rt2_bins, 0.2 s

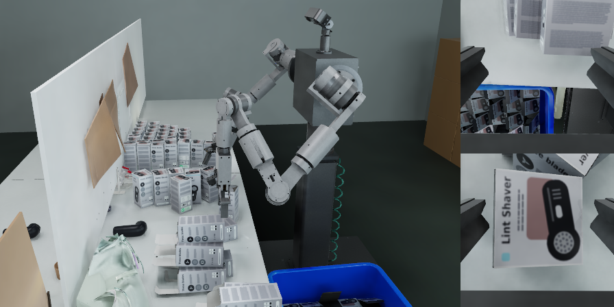R 409 -147 159, 46 11 -88, 55 -82 18, 74. L 400 481 262, 2 1 -100, 2 -100 -1, 74. Camera 502 1778 935, -9 -94 -34, -100 10 0

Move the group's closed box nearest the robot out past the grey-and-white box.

0 129 126 124 128 128 128 0 128 128 128 128 128 128 0
